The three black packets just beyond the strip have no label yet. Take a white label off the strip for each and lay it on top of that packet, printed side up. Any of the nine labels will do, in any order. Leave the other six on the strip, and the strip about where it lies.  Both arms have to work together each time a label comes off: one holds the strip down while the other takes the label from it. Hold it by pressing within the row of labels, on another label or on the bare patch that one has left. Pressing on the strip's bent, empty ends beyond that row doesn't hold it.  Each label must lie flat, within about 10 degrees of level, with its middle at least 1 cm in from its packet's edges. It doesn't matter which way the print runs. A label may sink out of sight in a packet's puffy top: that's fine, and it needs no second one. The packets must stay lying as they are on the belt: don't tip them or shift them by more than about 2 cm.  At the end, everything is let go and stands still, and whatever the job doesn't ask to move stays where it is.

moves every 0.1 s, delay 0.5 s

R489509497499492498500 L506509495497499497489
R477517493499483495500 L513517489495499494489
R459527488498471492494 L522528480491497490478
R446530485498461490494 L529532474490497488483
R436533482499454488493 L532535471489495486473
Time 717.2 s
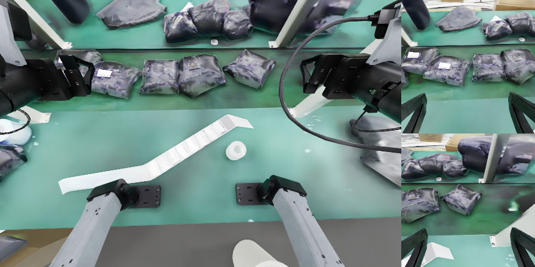C573 R567564308499554584600498502098 L431567307500557582600501500098

R433535480500450487500 L532537469488493485480
R431537479499449487494 L532538469486492484471
R432537478499449487500 L531539469486491484480
R434539478499449487494 L531539470486490484472
R437541478499450488500 L530541469486489483480
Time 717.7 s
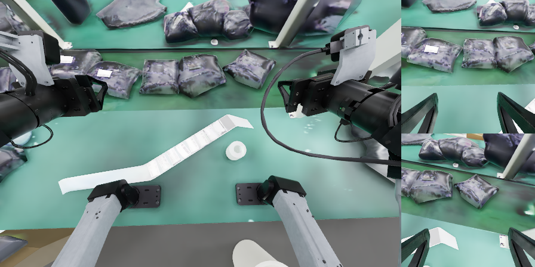C573 R553577303477560577593491535090 L441579298508568573599488501061

R439542479500450488495 L529542471486488483478
R439541479501450489500 L529542472485488483487
R441544479500450490500 L529545475484488483500
R444546479499450490500 L529545478485488483500
R451543482500453492500 L526544483486489484500
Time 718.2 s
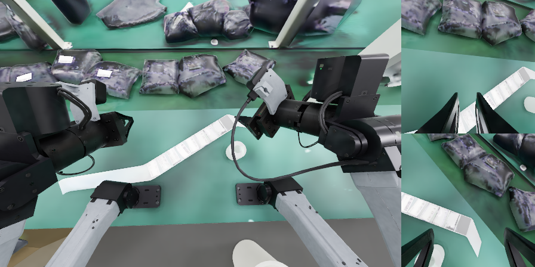C573 R529593295448570548554483583082 L455595285519578560596472506018

R454536488502456495500 L523543487487489484500
R462524496505463500500 L518536492488492486500
R469519499505468502500 L514531494489495488500
R479507502505479504500 L510517496493497492500
R483497505504487505500 L506509496495499496500
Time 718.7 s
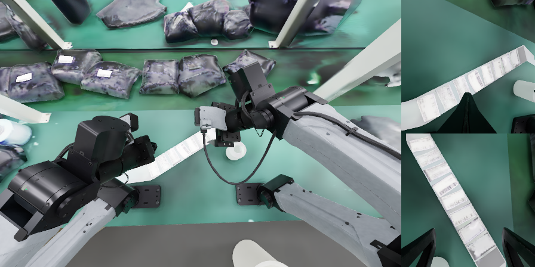C573 R505619284448585496482494598078 L469617273532585542587455523000

R486490506504493506500 L504502499498499497500
R487489506503496506500 L503500500
R488491505502497505500 L502501499
R488491504502497505500 L502501499
R490492504501498504500 L502501500
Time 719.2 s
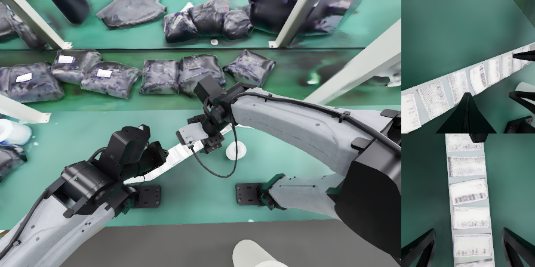C573 R498631281457588479449496586078 L474628271539585536579449534000

R494496502
R497498501
hold
hold
hold
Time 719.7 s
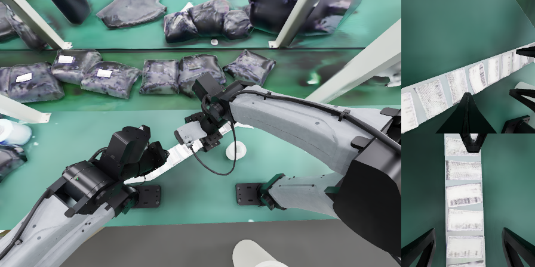C573 R496629282455587479447492584078 L474628271540584536578448535000

R499505502 L504507502497500501507
R497510502501499500500 L509514504495499503500
R499511500 L505517500492499505500
R502510497498499498500 L499516496492499505500
R505510495497500497500 L496512496494499505500
R505511495496500497500 L497510496495500504500
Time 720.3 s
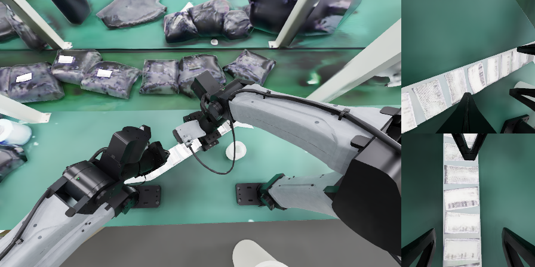C573 R494628283453586480446491584078 L475629272541584535578447535000

R505510495497500497500 L497509497496500504500
R505510495497500497500 L497508497497500504500
R505509495497500497500 L497507497497500503500
R506510495497500497500 L497506497497500503500
R505510495497500497500 L497505498498500503500
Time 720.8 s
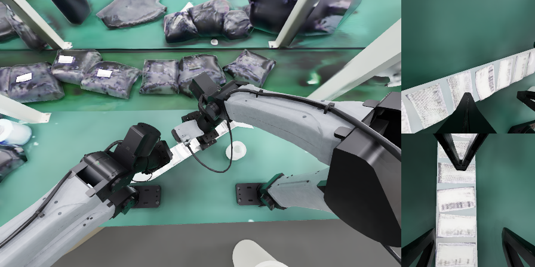C573 R493631284454586479446491583078 L476635271535590525580457541000

R506509495497500497500 L497505498498500503500
R506511494496501497500 L497506497497500504500
R506512494496501496500 L496509495495500505500
R507513493495501496500 L494511493494500506500
R507513493495501496500 L493514491493500507500
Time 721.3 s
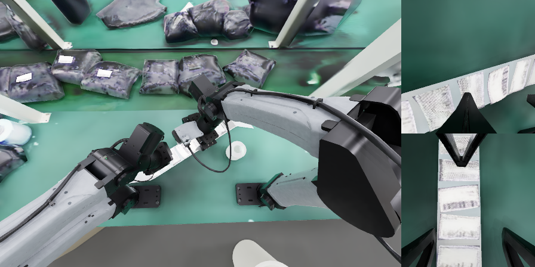C573 R494634283456586476445495583078 L475638269532593520582462544000

R507514493495501496500 L493513492495500505500
R508516492494501495500 L494512494496500504500
R507512493496501496495 L494512493496501504500
R506508495497501497495 L494512493496500504500
R507507494497501497494 L494512493496500504500
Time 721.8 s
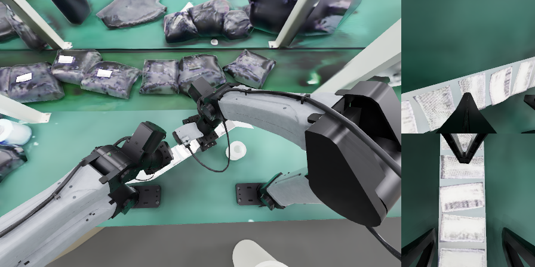C573 R494637282458587473445499584078 L475639269530594517582465545000

R507507494497500497494 L494512493496500504500
R507507494497501497494 L494512493496500504500
R507507494497501496494 L494512493496500504500
R507507494497501496494 L494512493496500504500
R507507495498501497494 L494512493496500504500
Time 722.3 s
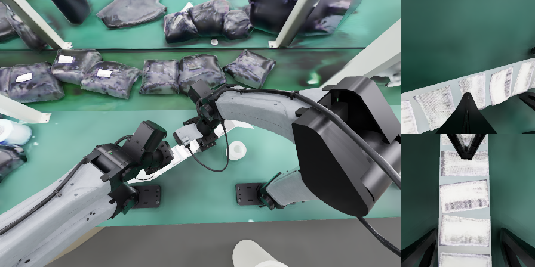C573 R494639282459587471445502584072 L475639269530594517582466545000

R506507496498501497494 L494512493496500504500
R507507495498500496494 L494512493496500504500
R507507496498500497494 L494512493496500504500
R507506496499500497494 L494512493496500504500
R507506496499500497495 L494512493497500504500
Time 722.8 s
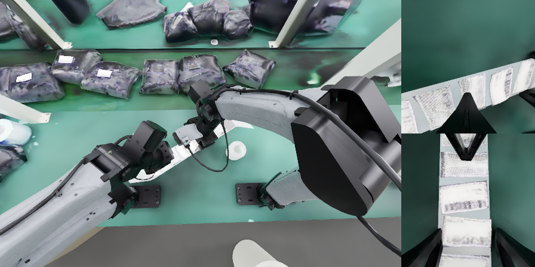C573 R494639282458586471445502583060 L475639269530594517582466545000

R507506496499501497495 L494512493497500504500
R507506496499501497507 L494512493496500504500
R506506496499500497500 L494512493497501504500
R506506496498500497500 L494512493497501504500
R506506496499500497500 L494512493496500504500
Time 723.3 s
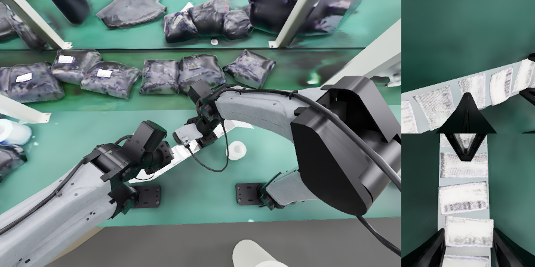C573 R494639282458586471445501583056 L475639269530594517582466545000

R506506496499500497500 L494512493496500504500
R506506496499500497500 L494512493497500504500
R506506496499500497500 L494512493497500504500
R506506496499500497500 L494512493496500504500
R506506496499500497500 L494512493497501504500
R506506496499500497500 L494512493497501504500
R506506496499500497500 L494512493497500504500
R506506496499500497500 L494512493497500504500
R506506496499500497500 L494512493497500504500
R502499499500500499500 L494512493497501504500
R499493502502500502500 L494512493497501504500
R497487503504500503500 L494512493497501504500
R497482505506500504500 L494512493497501504500
R497474519506507504500 L494512493497500504500
R496466534505514505500 L494512493497500504500
R490457558506525507500 L494512493497501504500
R485447579507533508500 L494512493497501504500
R481445591506538508500 L494512493497501504500
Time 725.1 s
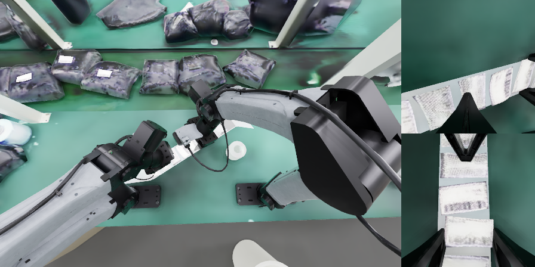C573 R494639282458586471445502583056 L475639269530594517582466545000

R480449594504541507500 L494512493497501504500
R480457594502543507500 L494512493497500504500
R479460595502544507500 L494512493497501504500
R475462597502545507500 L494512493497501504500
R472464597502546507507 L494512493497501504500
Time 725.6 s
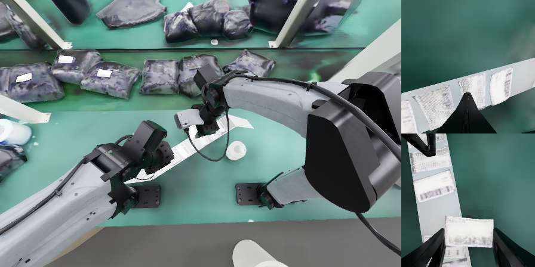C573 R494630300452587486471499596056 L475639269530594517582466545000

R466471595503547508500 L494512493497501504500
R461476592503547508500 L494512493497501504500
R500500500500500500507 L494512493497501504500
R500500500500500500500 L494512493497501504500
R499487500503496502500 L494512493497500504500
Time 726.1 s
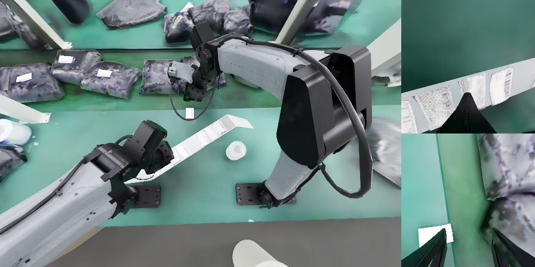C573 R487625330451587509517500598052 L475639269530594517582466545000

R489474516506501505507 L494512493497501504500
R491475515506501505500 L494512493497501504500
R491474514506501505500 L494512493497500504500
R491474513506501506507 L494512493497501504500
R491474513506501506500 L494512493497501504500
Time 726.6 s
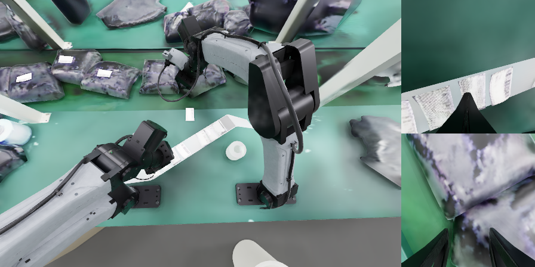C573 R484632345459590518544502590048 L475639269530594517582466545000

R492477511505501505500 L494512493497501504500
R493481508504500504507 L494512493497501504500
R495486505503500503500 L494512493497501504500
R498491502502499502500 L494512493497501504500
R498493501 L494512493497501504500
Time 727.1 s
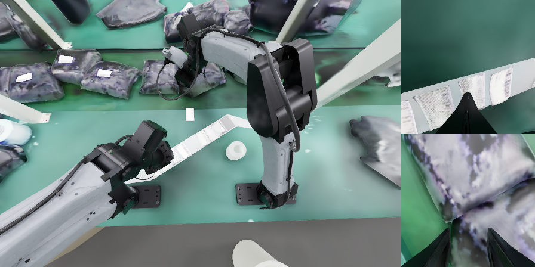C573 R483631347459589519544501590043 L475639269530594517582466545000

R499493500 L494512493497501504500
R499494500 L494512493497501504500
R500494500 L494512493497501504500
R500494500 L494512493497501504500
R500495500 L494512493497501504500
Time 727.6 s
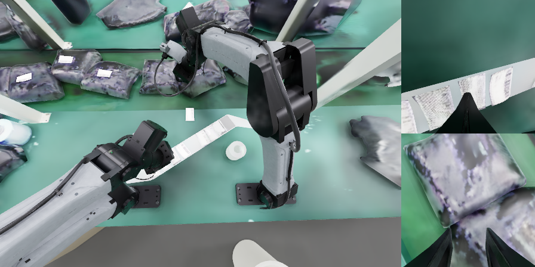C573 R482628349457588522545500589040 L475639269530594517582466545000

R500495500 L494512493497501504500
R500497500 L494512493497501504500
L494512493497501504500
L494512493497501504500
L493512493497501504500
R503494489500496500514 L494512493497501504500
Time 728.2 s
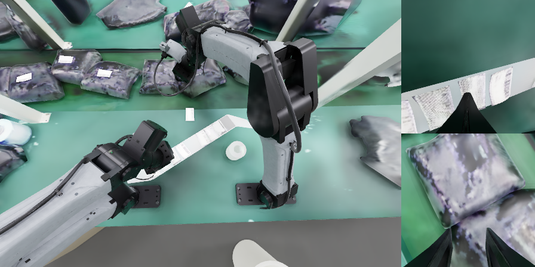C573 R481626349456587522545500589040 L475639269530594517582466545000

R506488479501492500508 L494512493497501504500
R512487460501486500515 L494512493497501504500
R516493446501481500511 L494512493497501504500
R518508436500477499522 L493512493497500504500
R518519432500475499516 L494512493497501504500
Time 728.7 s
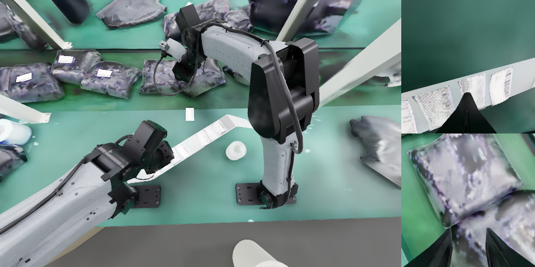C573 R481625349455587523544499590048 L475639270530594517582466545000

R516532437500475498507 L494512493497501504500
R513538443500476498500 L493512493497501504500
R509540456499480498500 L493512493497501504500
R506540465498482498500 L494512493497501504500
R503529477498488499500 L494512493497501504500
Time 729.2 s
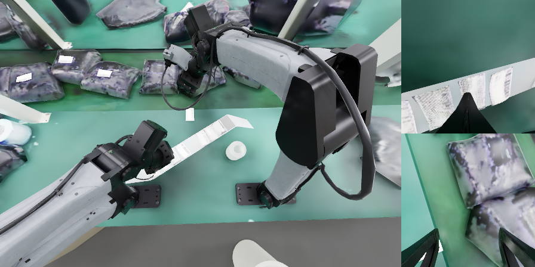C573 R488619330450585516524496597077 L475639270530594517582466545000

R502520484497492499500 L493512493497501504500
R502516487496496499500 L493512493497501504500
R502515488496497498500 L494512493497501504500
R502515489496498498500 L494512493497501504500
R503516489495499498500 L493512493497501504500
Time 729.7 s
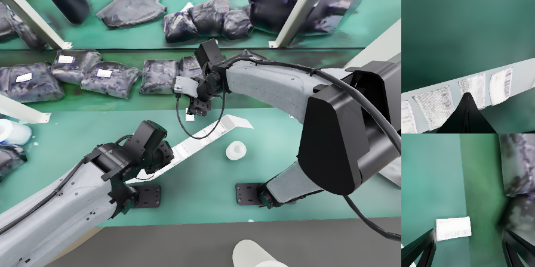C573 R491629316447584507502492600077 L475639270530594517582466545000

R502514490496499498500 L493512493497501504500
R501510493497499499500 L493512493497501504500
R500508496 L494512493497501504500
R500506498 L494512493497501504500
R500505499 L493512493497501504500
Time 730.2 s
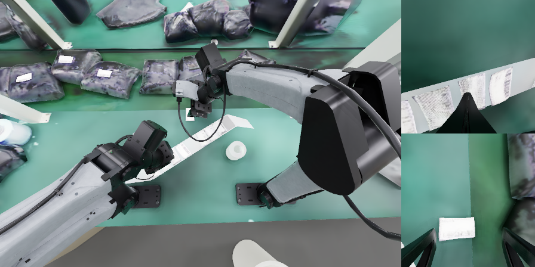C573 R491629315447584506499492600077 L475639270530594517582466545000

R500503499 L493512493497501504500
L494512493497501504500
L493512493497501504500
L493512493497501504500
R501501500499499499500 L494512493497501504500
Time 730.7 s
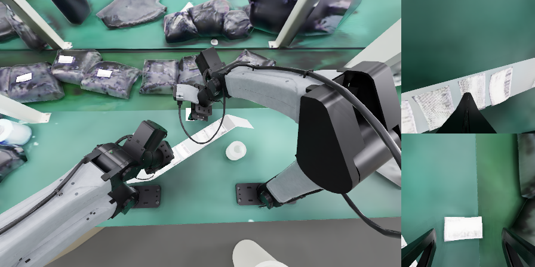C573 R492632313447585503498495600077 L475639270530594517582466545000

R501503500 L493512493497501504500
R501507500498499499500 L493512493497501504500
R501510499497499498500 L494512493497501504500
R501511499497499498500 L493512493497501504500
R502510500497500498500 L493512493497500504500
R501508500497500498500 L493512493497501504500
R501508500497500498500 L493512492497501504500
R501504501498500499495 L493512493497501504500
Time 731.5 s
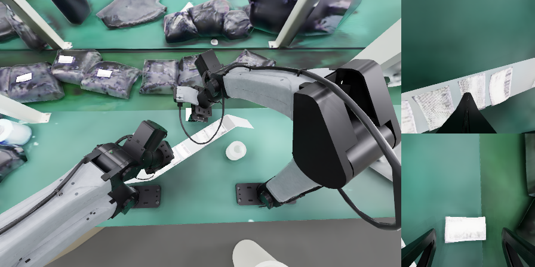C573 R492634313448586501497497600077 L475639270530594517582466545000

R501502501499500499495 L493512493497501504500
R501502502500500498494 L493512493497501504500
R502502503500500498494 L493512493497501504500
R502502504500501498494 L493512492497501504500
R502502504501501498494 L493512492497501504500
